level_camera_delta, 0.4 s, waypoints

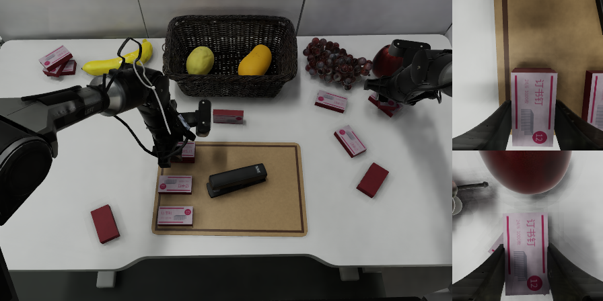R 368 671 480, 7 92 38, 99 0 -17, 36. L -106 663 342, 13 99 -1, -2 -1 -100, 36. Camera 699, 0 89 45, 100 1 0

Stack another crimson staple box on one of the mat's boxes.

R495482491500500500488 L499498500501500500512
